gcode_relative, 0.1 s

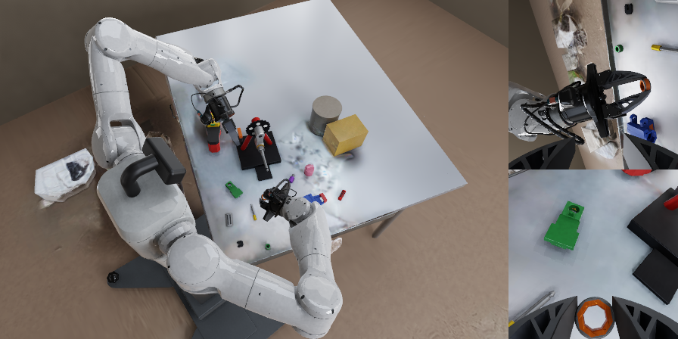R 341 -46 88, -5 75 -66, 91 31 28, 26. L 333 114 266, -10 -86 -50, 29 45 -84, 42. Camera -6 -449 1199, 30 41 -86, 81 -59 0

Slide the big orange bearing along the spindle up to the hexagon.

T1 G91 G1 X4.2 Y2.6 Z2.1 A0.9 B-0.4 C-0.6 S0.0
T2 G91 G1 X0.0 Y0.0 Z0.0 A0.0 B0.0 C0.0 S43.0
